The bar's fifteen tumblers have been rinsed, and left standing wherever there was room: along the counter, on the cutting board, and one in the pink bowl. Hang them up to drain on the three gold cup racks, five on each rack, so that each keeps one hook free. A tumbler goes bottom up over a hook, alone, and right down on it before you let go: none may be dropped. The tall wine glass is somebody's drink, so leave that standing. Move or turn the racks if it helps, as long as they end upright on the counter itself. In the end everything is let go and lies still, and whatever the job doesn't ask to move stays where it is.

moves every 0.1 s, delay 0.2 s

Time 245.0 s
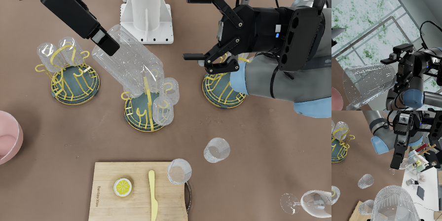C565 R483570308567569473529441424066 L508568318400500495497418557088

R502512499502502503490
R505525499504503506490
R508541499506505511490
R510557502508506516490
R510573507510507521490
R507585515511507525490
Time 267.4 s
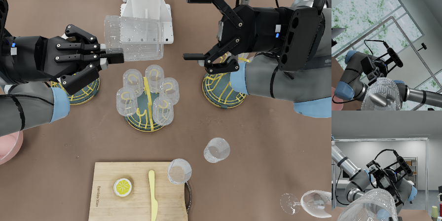C565 R486575309599500511511500401008 L508569319400500495497418557088

L482515499
L481516499
L484513499
L483509499
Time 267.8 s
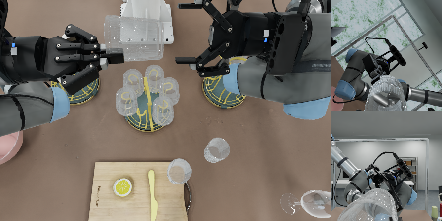C565 R486575309599500511511500401008 L503573318400500495497418557088

L482506499
L482503499
L483501499
L485501499500499500460
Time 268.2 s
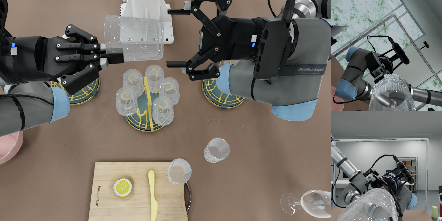C565 R486575309599500511511500401008 L499574318400500495497418557088

L488500499500499500460
L491500499500499500460
L493500499
L495500500500500501460
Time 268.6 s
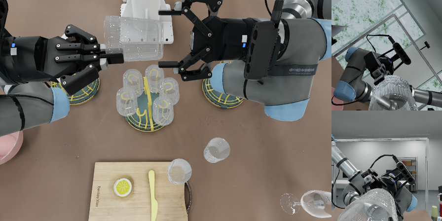C565 R485575309599500511511500401008 L497575318400501495497418557073

L495499500500500501460
R501498500500500500536 L496498500500500501460
R501497500500499500536 L497497500500500500460
R502497500500499500536 L497496500
